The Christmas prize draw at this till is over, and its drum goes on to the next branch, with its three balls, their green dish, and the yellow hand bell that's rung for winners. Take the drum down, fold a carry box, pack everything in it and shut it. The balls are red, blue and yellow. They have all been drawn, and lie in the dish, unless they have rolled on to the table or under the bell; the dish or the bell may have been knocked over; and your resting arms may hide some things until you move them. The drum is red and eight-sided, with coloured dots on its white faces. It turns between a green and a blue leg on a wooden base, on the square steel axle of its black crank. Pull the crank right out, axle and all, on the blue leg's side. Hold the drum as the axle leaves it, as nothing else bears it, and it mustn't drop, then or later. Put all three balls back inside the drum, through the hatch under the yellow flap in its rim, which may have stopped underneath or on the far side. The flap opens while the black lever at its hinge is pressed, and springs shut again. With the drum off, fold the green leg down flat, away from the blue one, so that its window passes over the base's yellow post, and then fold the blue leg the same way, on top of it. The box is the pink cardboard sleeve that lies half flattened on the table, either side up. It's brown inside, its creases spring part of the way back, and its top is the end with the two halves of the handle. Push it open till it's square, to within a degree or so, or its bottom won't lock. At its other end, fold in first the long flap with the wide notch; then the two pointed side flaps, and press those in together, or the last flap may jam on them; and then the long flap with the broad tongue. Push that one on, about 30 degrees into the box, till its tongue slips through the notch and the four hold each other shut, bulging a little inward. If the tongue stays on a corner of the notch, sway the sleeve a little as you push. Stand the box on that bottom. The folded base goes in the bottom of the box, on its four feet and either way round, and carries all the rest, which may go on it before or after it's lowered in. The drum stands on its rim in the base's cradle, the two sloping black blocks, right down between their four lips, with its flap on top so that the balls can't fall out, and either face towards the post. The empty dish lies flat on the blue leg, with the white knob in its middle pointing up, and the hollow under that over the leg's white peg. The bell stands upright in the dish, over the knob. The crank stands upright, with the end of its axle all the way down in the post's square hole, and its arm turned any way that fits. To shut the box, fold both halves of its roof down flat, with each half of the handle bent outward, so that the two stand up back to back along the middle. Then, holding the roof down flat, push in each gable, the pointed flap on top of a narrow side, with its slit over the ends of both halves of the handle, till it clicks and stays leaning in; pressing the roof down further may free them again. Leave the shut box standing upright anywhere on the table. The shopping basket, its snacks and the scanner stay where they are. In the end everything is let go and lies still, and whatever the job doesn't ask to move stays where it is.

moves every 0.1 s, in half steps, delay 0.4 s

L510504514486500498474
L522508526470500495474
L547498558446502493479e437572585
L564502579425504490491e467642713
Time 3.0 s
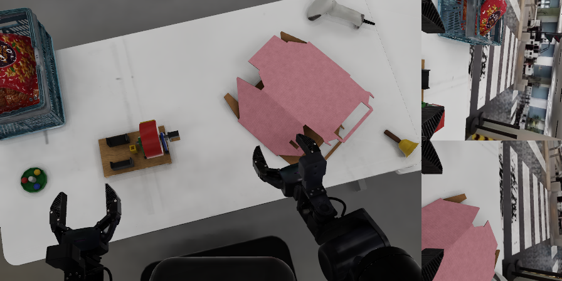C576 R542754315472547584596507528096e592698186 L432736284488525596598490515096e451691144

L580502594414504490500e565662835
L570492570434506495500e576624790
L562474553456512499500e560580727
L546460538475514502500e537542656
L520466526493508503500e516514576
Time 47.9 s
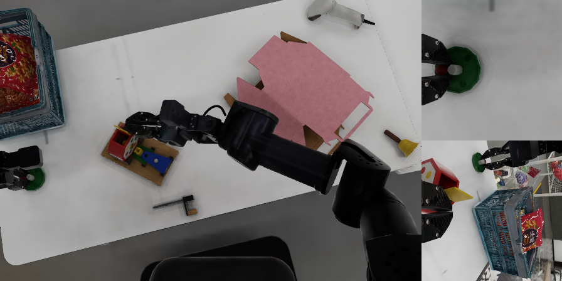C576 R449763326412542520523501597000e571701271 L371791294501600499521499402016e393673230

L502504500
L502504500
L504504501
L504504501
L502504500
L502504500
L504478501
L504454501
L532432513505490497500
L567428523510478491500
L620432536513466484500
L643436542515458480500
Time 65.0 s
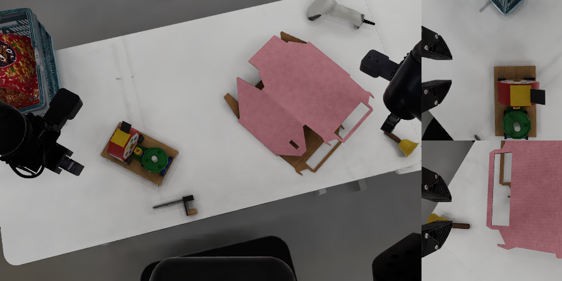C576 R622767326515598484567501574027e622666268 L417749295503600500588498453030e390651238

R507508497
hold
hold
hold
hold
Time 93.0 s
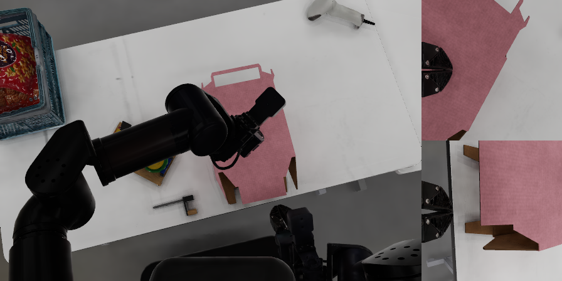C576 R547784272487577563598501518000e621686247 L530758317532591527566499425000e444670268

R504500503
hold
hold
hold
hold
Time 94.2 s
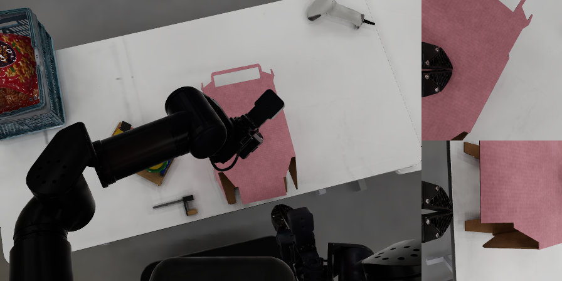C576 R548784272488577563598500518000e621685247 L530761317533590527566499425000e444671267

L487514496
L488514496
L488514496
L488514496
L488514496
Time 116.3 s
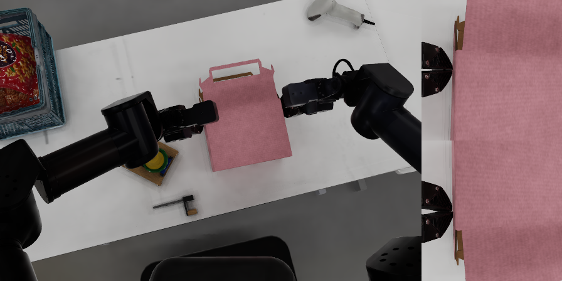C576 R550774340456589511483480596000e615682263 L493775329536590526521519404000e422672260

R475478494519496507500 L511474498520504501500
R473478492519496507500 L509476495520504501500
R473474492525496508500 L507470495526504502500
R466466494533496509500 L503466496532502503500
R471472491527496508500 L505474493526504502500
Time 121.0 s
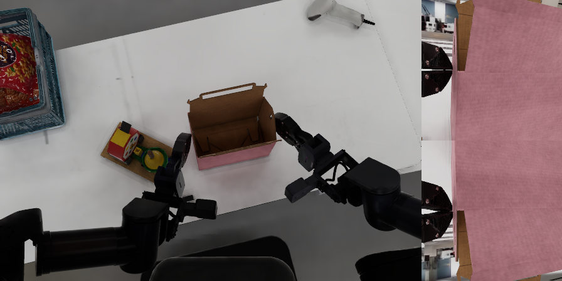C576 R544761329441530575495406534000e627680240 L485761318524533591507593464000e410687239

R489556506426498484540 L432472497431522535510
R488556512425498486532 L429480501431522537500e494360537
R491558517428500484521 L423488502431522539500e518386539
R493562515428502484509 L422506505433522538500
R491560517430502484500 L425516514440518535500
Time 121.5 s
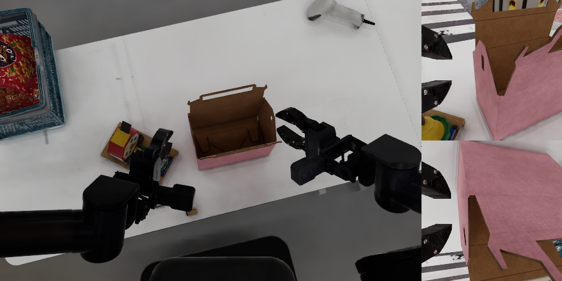C576 R546765327446565554486430570042e629673246 L474752314525571566485570430032e399662245

R497542518453502488500 L439520512457510525500
R499524518473504493500 L459512514475504516500
R507514507487504496500 L477508506489500508500
R503504507 L491504505
R504500503 L494502499
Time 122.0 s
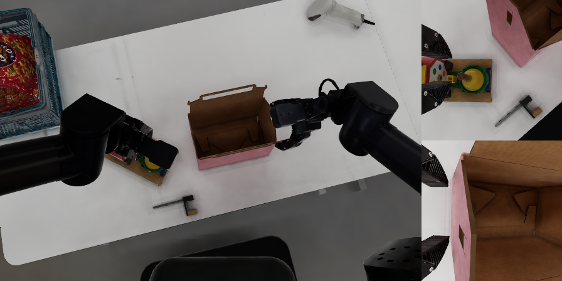C576 R543782327456590499478491597069e613687260 L459754311505600507454509412033e405639256

L496500499
L496500499
L496500501
L496500501
hold
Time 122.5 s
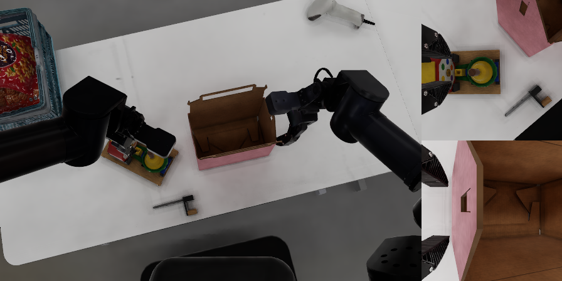C576 R543784329458590492480500598069e607689265 L455755312500600500452500412033e409639260

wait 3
L494520501
L490542500500496500500
L492574497
L498590498
L499588496
L498576498
L500556500
L502544498
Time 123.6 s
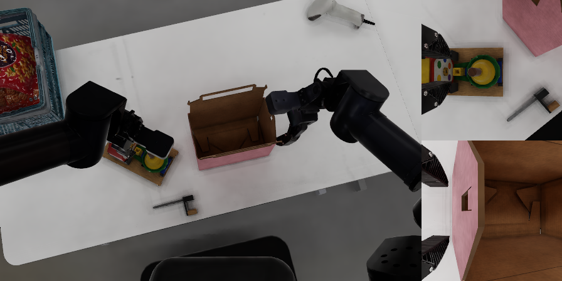C576 R543784329458590492480500598069e606689266 L453765312500600500455500411033e411645261

L502524500500500500467
L502508498500502500467e499514496
L502500500500502500477
L504500501500500500485
L504500501500500500485
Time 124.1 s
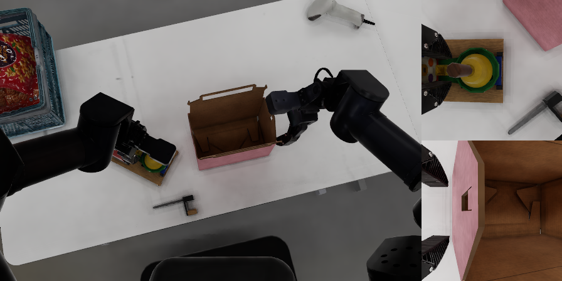C576 R543784329458590492480500598069e606689266 L453780312500600499455499411033e416655262

L504500501500500500485
hold
hold
hold
hold
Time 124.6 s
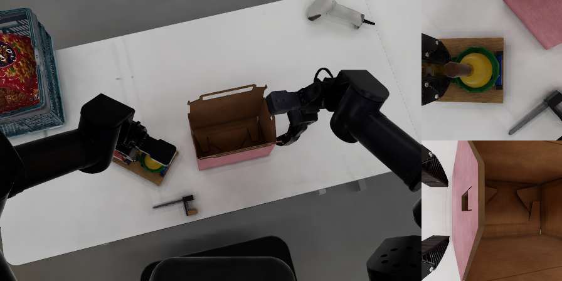C576 R543784329458590492480500598069e606689266 L453781312500600499455499411016e415657262

L502486500
L502470500
L498442502
L493424507
L493404507
L495390505
L493380507
L495380505e461444467
L495382503502486498490e463454466
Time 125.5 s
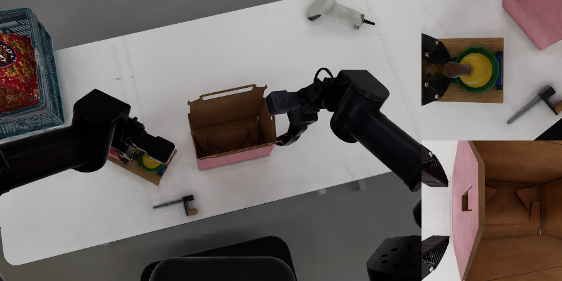C576 R543784329458590492480500598069e606689266 L452770311499600498455498411016e411649260

L500384502504472499490
L504382499504454501490
L505382497502442500490
R487502492 L505384497502440498490
R475504482500502498500 L504386499504438499490
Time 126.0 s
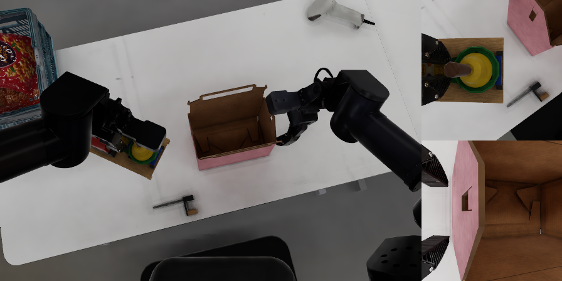C576 R543784329458590492480500598069e607689266 L450743310500600498462498408016e403635254

R449504477 L504414503506454501490
R429502478 L505440505504472501490
R420498481 L504470503502488500490
R422496483 L499486506
R422496483 L497494506
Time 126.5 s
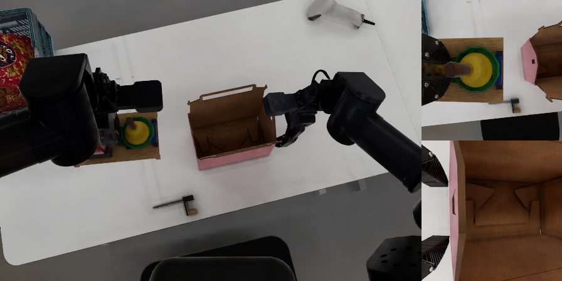C576 R541784327459591492482500598069e606690265 L450716307501600498513498401016e402626252

R422496483 L497494506
R422496483 L497494506
R424498483 L497494506
R434498485 L523496510
R445496489 L549496512
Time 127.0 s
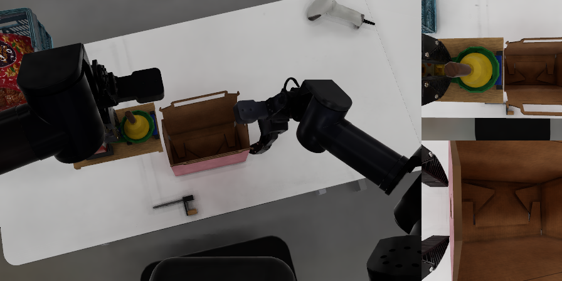C576 R523785323460591492482500598069e599694266 L451711307501600498521498402016e403625253

R498490502 L581500515e557496546
R541482511 L588500519e569496550
R586460522 L591496523
R596436522 L591498523
R576440521 L577502515
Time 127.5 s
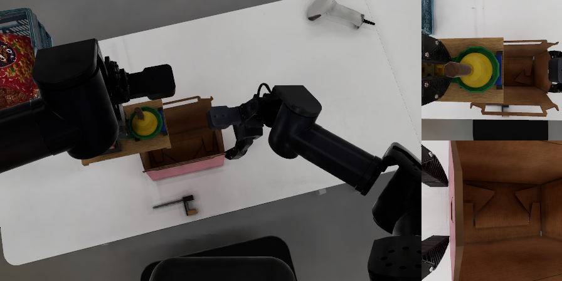C576 R509784319459591492481500598069e592697267 L458710309500600499521499402016e408625257

R548456514 L557502511
R516478501 L527502507e527488508
R504492501 L510500502e510484502
R494498497 L495496505
R496500497 L497500504
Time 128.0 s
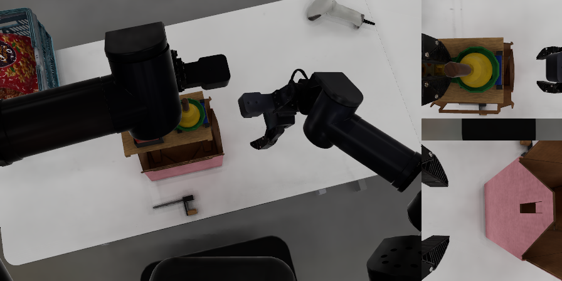C576 R528774324459591492481500598069e605690266 L479710314500600500521500402016e425626267

hold
hold
hold
hold
hold
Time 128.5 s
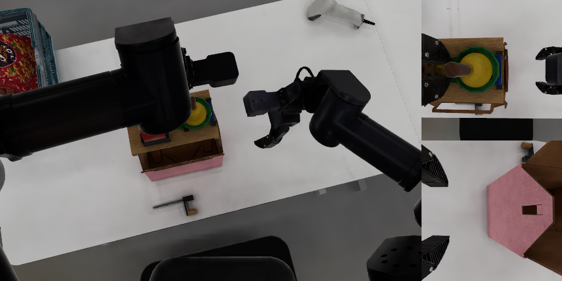C576 R530772324459591492481500598069e607689266 L482710314500600499521499402016e428624268

hold
hold
hold
hold
L504508499
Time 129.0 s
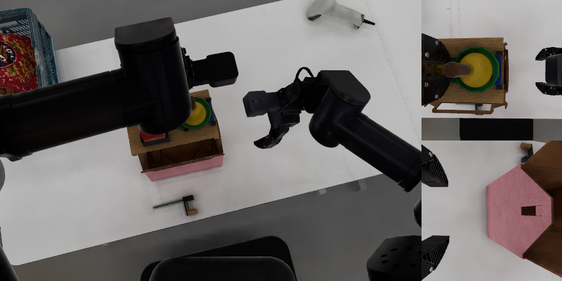C576 R529772324459591492481500598069e607689266 L481710314500600499521499402016e428624268

L509518497500498500490
L509538495
L509554495e507520507
L505568497e507524507
L500570500
L498574498
L501576496
L503566496
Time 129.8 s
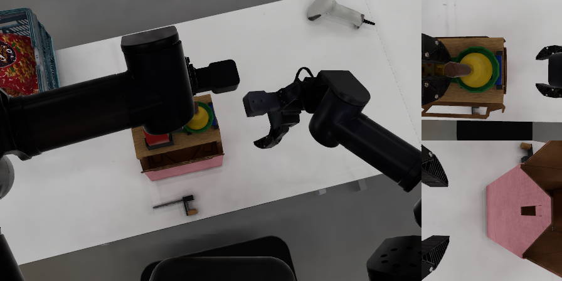C576 R529772324459591492481500598069e607689266 L483719314501600500522500402016e429630269

L503556496
L503548496
L500544498e508516501
L502548498e510516502
L502552498
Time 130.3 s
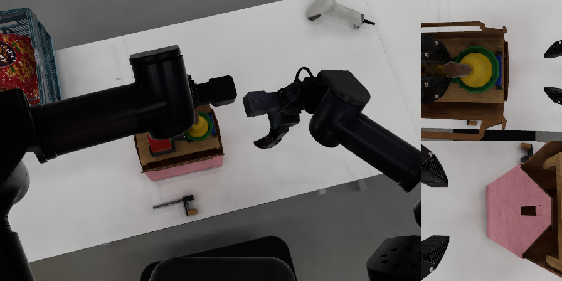C576 R529772324459591492481500598069e607689266 L482737314500600499522499403016e431639271

L501564496
L501572496
L501576496
L501576496
L501576496
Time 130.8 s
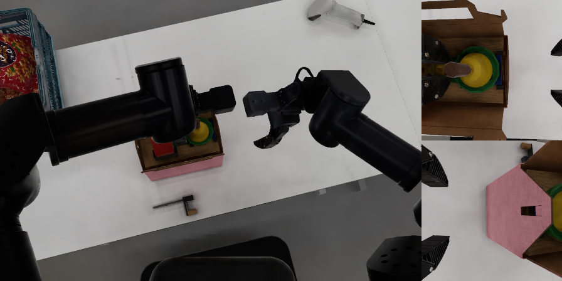C576 R529772324459591492481500598069e607689266 L483749314500600500522500402016e433646271

L501576496e514562488
L500562498e512556488
L505548493
L509522497
L504506499
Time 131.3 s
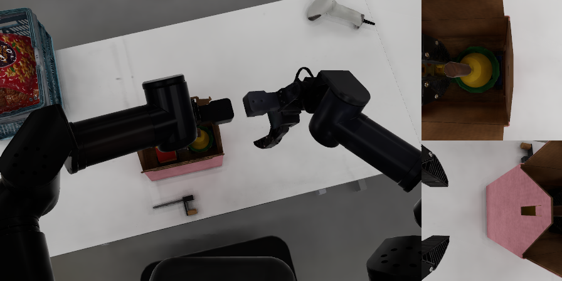C576 R529772324459591492481500598069e607689266 L482768315500600500522500402016e436657270

hold
hold
hold
hold
hold
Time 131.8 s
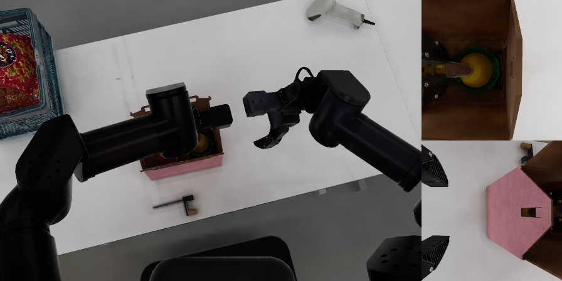C576 R529772324459591492481500598069e607689266 L482776314500600499522499403016e438664269

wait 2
L500506498
L500512500
L500516500
L498510500
L498512498
L500514500e499522492
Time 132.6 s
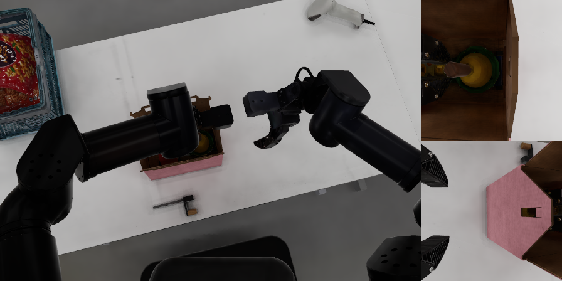C576 R529772324459591492481500598069e607689266 L483776314500600499522499402016e439665269

L500516500e500526490
L503510496
L501506496
L500500500
hold
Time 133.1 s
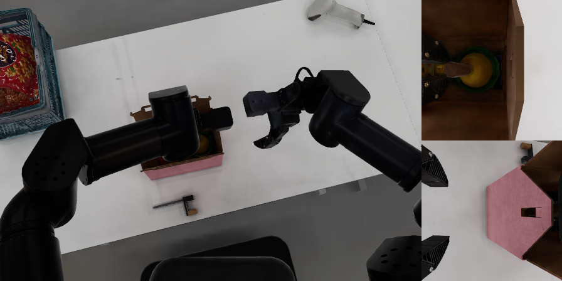C576 R529772324459591492481500598069e607689266 L483779315500600500521500402016e439667268

hold
hold
hold
R490498476498500510460 L500500500500500500514
R479496452497500520460 L500500500500500500512
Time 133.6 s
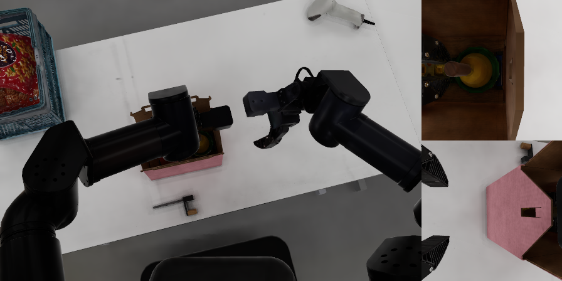C576 R529772324459591492481500598069e607689265 L483780315500600500522499402016e440669267

R467496407494496534460 L500500500500500500509
R453492377493496545478
R452496358490496549490 L498476498
R452496358490494549500 L498450498
R449512392492496535500 L501408504e469464505
R445532426494500523500 L504382503e466450507
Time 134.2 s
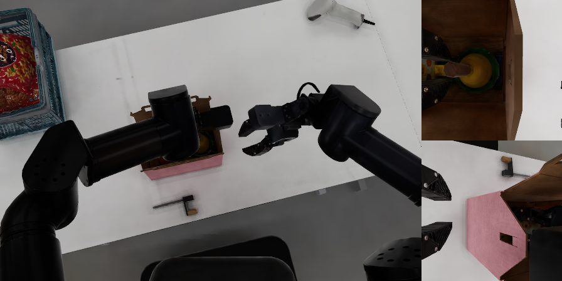C576 R522770311442581490480498598028e612690258 L483779315500600500522500402026e439668268

R426546457496500512500 L510370504
R419562473 L508370503
R433546491 L504372503
R456532495 L502370502
R484520499 L486384498505502497529
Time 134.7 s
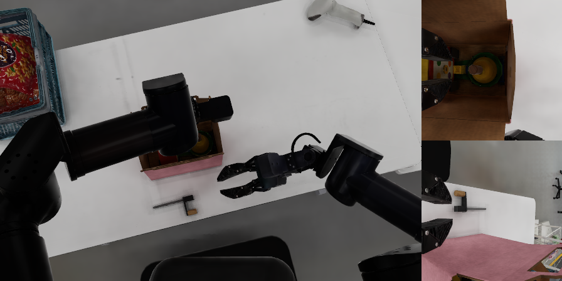C576 R507772285419556484478496597021e613695244 L482760314500600499523499403026e433660269

R496508499 L472396495506502491529
R504504503 L425436478506500477521e373450435
R502502502 L390464466508502465507e326472386
R502502500 L359484457508500463500
R502504500 L371486446508504461500
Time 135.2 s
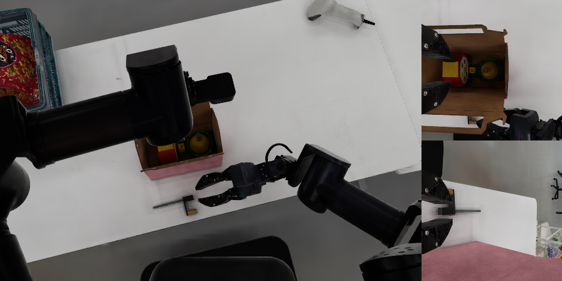C576 R494780282419556483478497597021e603703244 L481730314502600500522499402040e424643267

L377488449508502463500
L384490455506502464500
L418496468504500474500
L442504482502498486500
L477502490501500494500
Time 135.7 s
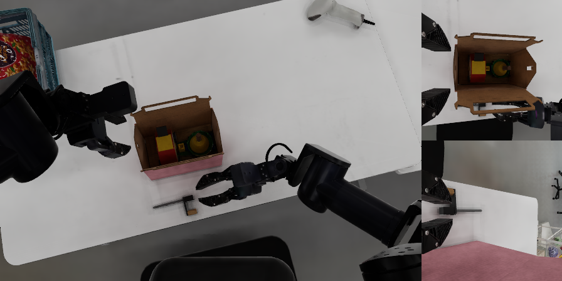C576 R495780282419556483478497597021e603703244 L455721307531595506521500402054e390638239

L488504496
hold
hold
hold
hold
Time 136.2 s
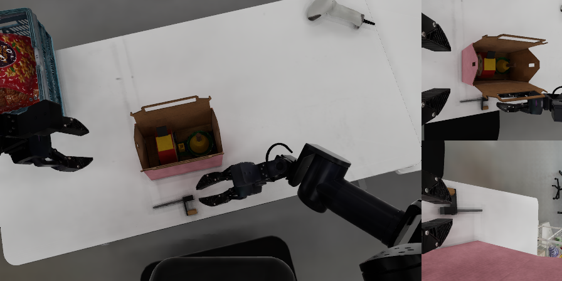C576 R495781283419556483478497597021e602703244 L436719300549587510520500402054e380641214

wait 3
R498512498
R494524497
R487532494
R479532494
R475528494
R474526496
R478520496
R480516497
